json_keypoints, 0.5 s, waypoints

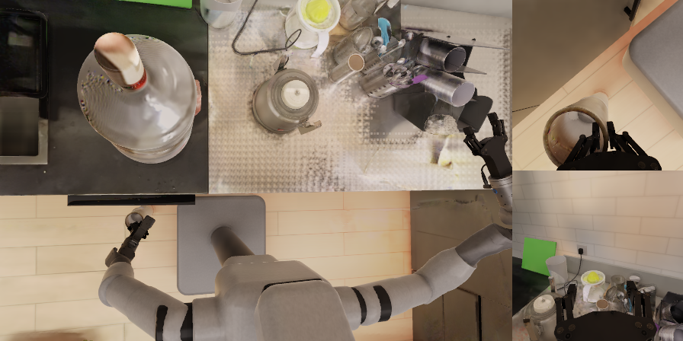R 435 -503 502, 90 44 0, 44 -90 1, 72. L 115 385 -378, 39 -18 -90, -58 -81 -9, 11. Camera 314 204 1139, 2 -22 -97, -2 -97 22
{"right": {"points": [327.3, -555.5, 502.2, 414.6, -461.1, 501.9, 455.4, -544.0, 502.7]}, "left": {"points": [68.6, 406.0, -269.8, 106.4, 371.9, -379.6, 124.5, 397.2, -376.8]}}

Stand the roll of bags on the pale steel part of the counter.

{"right": {"points": [327.3, -555.5, 502.1, 414.7, -461.2, 501.7, 455.4, -544.1, 502.6]}, "left": {"points": [69.1, 412.5, -264.1, 106.8, 378.5, -373.3, 120.5, 392.9, -371.3]}}
